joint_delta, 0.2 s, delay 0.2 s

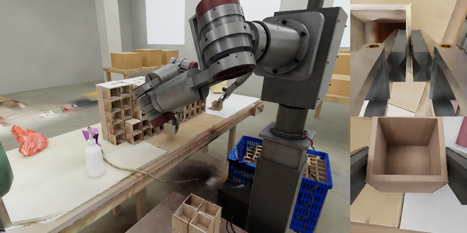R joints 120 -44 -105 -106 39 83 31, 482 -387 83, 60 8 -80, 14 -99 0, 58. L joints 28 80 -25 -83 -51 80 -8, 441 106 89, 21 -29 -93, -94 -33 -11, 5. Camera -202 844 507, 62 -70 -35, -75 -66 0

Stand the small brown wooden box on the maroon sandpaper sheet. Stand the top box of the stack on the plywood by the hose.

R504537525621492440496459 L504536487598467460492495
